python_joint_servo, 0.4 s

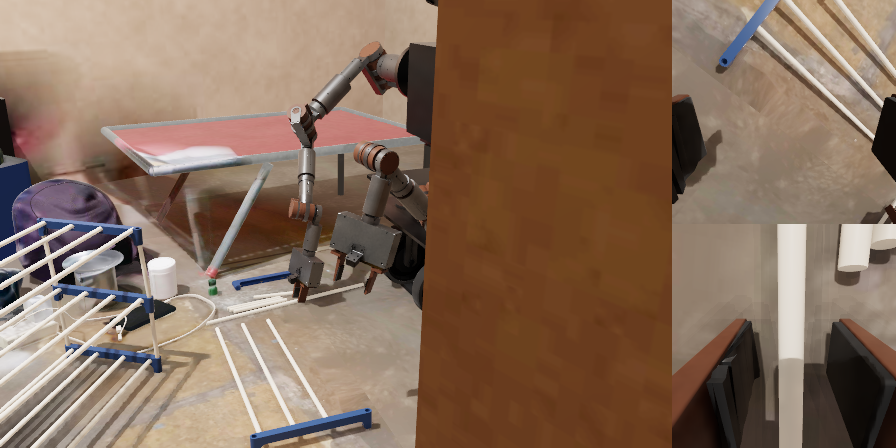R joints -37 94 -22 -41 57 44 73, 414 -129 21, 25 5 -97, 16 -99 -1, 31. L joints -113 -108 73 -120 24 119 -26, 454 449 337, 27 0 -96, 64 -75 18, 72. Camera 942 1677 958, -32 -88 -34, -94 34 0
right.servo_j([-0.646, 1.646, -0.383, -0.720, 0.999, 0.763, 1.276])
right.gripper.move(0.031)
left.servo_j([-1.979, -1.884, 1.279, -2.088, 0.425, 2.077, -0.453])
left.gripper.move(0.072)

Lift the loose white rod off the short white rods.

right.servo_j([-0.654, 1.645, -0.377, -0.705, 1.011, 0.751, 1.256])
right.gripper.move(0.030)
